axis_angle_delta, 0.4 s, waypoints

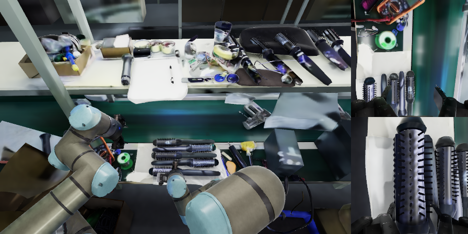R 390 15 52, 59 8 -81, 81 -3 59, 56. L 421 229 347, 46 -9 -88, 89 4 46, 68. Camera -48 -27 997, 67 4 -74, 4 -100 -2

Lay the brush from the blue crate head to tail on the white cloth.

right position: 1.2 0.0 -0.4; rotation: 0.75 -0.49 0.44 0.1; gripper: 1.5
left position: 0.0 0.0 0.0; rotation: 0.66 0.42 -0.62 0.1
